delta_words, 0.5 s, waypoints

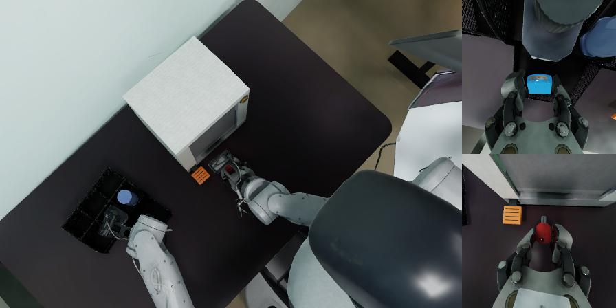R -14 1271 207, -49 71 51, 72 0 70, 30. L -277 1300 14, -26 96 9, 35 1 94, 49. Camera 1334, 0 98 19, 100 0 0

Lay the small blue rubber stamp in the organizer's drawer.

R left 9 down 10 near 7 tipnear 1 ccw 1 close 30 L tipaway 0 close 42
